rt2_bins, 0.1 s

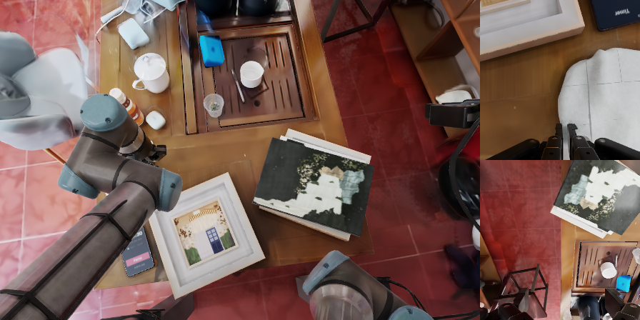R 373 -366 439, 51 -2 -86, 1 100 -2, 88. L 482 226 49, 0 0 -100, 0 100 0, 9. Camera 201 0 851, 30 -4 -95, -13 -99 0

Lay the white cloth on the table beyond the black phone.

0 128 128 128 128 128 128 0 128 128 128 128 128 128 254
